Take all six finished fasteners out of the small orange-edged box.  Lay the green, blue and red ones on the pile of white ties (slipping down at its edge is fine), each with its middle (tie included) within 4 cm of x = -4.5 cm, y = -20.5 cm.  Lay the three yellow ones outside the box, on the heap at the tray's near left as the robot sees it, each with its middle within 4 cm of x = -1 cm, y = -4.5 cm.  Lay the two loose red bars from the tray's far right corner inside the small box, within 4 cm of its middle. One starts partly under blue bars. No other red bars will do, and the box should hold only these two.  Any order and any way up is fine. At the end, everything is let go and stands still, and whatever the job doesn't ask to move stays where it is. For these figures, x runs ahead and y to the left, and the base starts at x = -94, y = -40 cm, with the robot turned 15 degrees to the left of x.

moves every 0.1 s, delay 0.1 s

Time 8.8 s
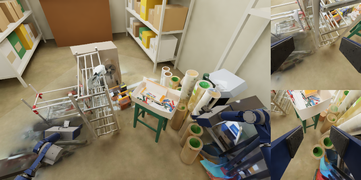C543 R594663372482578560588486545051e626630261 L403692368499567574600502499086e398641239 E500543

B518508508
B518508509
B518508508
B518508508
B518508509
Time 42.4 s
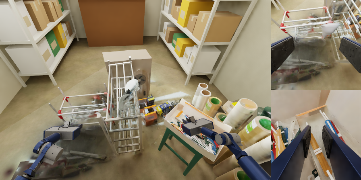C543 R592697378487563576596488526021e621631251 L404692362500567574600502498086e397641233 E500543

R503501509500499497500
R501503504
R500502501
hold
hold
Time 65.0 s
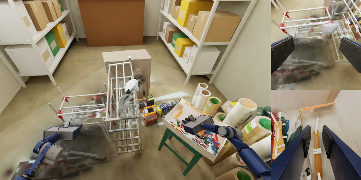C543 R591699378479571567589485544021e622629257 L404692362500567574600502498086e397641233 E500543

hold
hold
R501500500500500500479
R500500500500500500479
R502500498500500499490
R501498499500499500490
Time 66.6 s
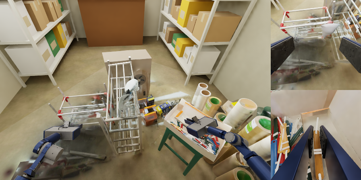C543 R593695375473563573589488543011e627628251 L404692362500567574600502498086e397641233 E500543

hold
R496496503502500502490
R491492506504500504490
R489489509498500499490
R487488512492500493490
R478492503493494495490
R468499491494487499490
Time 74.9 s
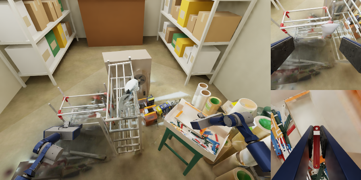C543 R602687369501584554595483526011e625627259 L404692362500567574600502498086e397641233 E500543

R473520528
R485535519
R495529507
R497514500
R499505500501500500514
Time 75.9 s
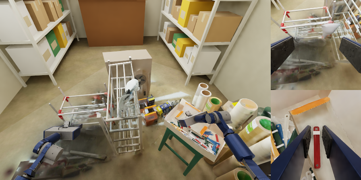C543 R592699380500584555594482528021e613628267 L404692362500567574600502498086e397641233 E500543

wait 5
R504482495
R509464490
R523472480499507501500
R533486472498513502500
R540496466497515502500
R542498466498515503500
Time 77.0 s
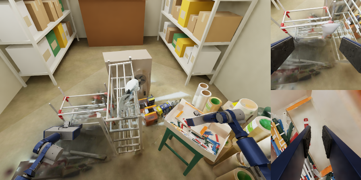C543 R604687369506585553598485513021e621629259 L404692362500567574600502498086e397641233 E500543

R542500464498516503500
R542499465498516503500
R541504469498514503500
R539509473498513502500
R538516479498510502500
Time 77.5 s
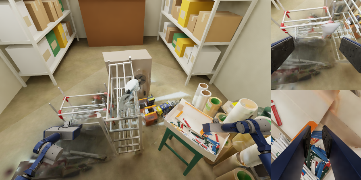C543 R624688353514587548599490488021e628630247 L404692362500567574600502498086e397641233 E500543

R536522485499506501500
R520519492500503500500
R503515496
R498510499
R499506500
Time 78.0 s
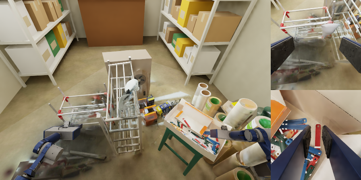C543 R635697348517587546598492480021e630630241 L404692362500567574600502498086e397641233 E500543

R500502500
hold
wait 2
R503503500495506499500
R506507500491512498500
R502506501495507499500
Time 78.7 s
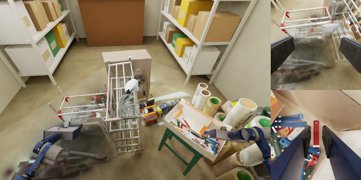C543 R636699347521589540596489475021e628631243 L404692362500567574600502498086e397641233 E500543

R500505499
R500504499
R500503499
hold
hold
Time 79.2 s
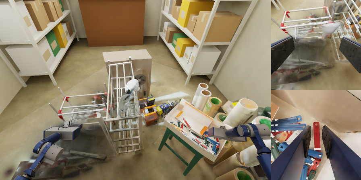C543 R637701347523590537595488471021e625631247 L404692362500567574600502498086e397641233 E500543

hold
hold
R500501500500500500480
R500500500500500500480
R501500499500500500490
R501500499500500500490
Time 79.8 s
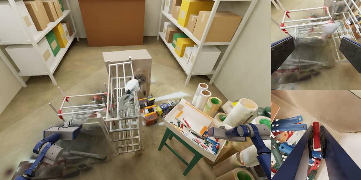C543 R636701348522590538595489471011e626631247 L404692362500567574600502498086e397641233 E500543

R500500500500500500490
R498500503499492500490
R495500505498483500490
R497499504499485500490
R499499503501490500490
R499497503504494500490
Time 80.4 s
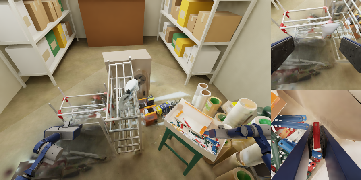C543 R635701349515590540599488491011e630629245 L404692362500567574600502498086e397641233 E500543

R499494502507496500490
R499495501508495500490
R499496501507494500490
R496497505507489500490
R493497508508485500490
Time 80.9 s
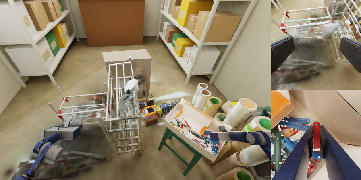C543 R634698351510585552599488501011e634627239 L404692362500567574600502498086e397641233 E500543

R493497509508485501490
R494496510508484501490
R493495511505488501490
R493495512503491501490
R495493506502496501490
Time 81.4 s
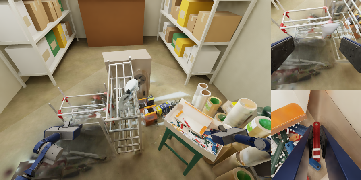C543 R629697356492578563596488527011e642622236 L404692362500567574600502498086e397641233 E500543

R499490500
R499488492
R499489485
R500494490
R501499497
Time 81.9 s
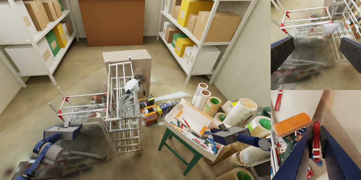C543 R628691354491577564596488527011e644620234 L404692362500567574600502498086e397641233 E500543

hold
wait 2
R487489494495503497490
R474479487490506493490
R467483506492504493490
R466494524495503496490
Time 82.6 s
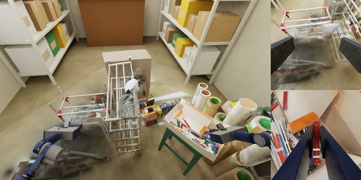C543 R622687351500583556596485523011e641622238 L404692362500567574600502498086e397641233 E500543

R464497533497502498490
R464498535498502498490
R466501535498502499490
R466504534498501499490
R477518525
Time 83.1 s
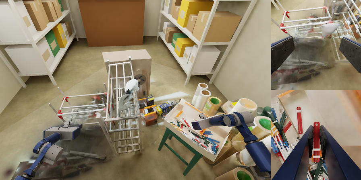C543 R603688369506586551596482520011e622628259 L404692362500567574600502498086e397641233 E500543

R487531517
R495526507
R497513501
R499505500500500500514
R500501500500500500510
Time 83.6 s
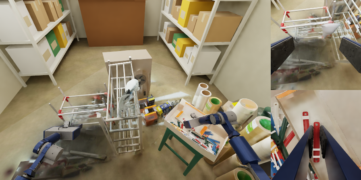C543 R600698373506586550596482520013e614629264 L404692362500567574600502498086e397641233 E500543

R500500500500500500505
hold
hold
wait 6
R500486498
R500473496
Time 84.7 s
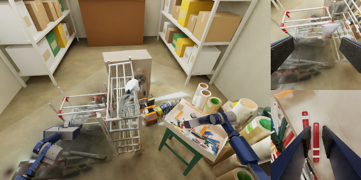C543 R599696372506586550596481521021e615629264 L404692362500567574600502498086e397641233 E500543

R499465490500501500530
R497460485500501500530
R496457482500500500509
R496457479
R498475488
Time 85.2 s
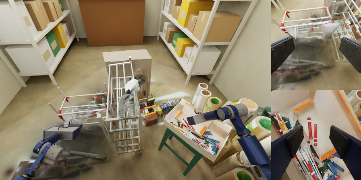C543 R598677366506586550596482520050e619628263 L404692362500567574600502498086e397641233 E500543

R500494497
hold
hold
hold
hold
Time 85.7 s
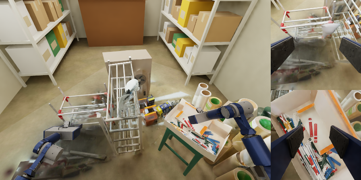C543 R597673364506586551596482520050e620628263 L404692362500567574600502498086e397641233 E500543

hold
hold
hold
hold
hold
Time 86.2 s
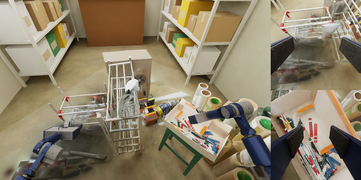C543 R597673364506586551596482520050e620628263 L404692362500567574600502498086e397641233 E500543

hold
hold
hold
hold
hold
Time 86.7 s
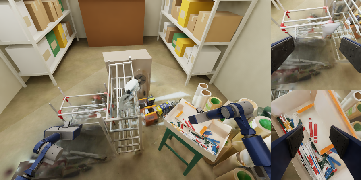C543 R597673364506586551596482520050e620628263 L404692362500567574600502498086e397641233 E500543

done
